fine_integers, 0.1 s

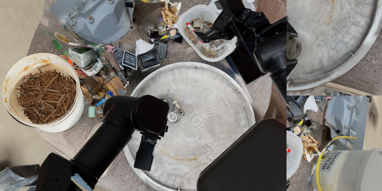R 449 -340 167, 76 21 -62, 26 -97 -1, 107. L 304 -12 70, 8 -2 -100, 81 59 5, 40. Camera 187 114 1202, 18 -15 -97, -64 -77 0
44882,-33978,16651,-26979,-3452,-13097,10660,30440,-1214,6961,13923,27250,262,4003

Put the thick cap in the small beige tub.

44882,-33978,16651,-26979,-3452,-13097,10660,32216,4566,7779,9517,29146,169,2460
